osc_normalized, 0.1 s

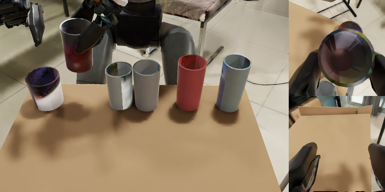R 374 -234 116, 92 16 -36, 11 -98 -17, 65. L 302 -143 90, 12 -67 -73, -96 -28 10, 56. Camera 806 -57 374, -75 5 -66, 8 100 -1

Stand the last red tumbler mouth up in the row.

[0.003, -0.022, 0.000, -0.065, -0.017, -0.013, -0.76, -0.011, -0.012, -0.091, 0.010, -0.008, -0.011, 0.58]
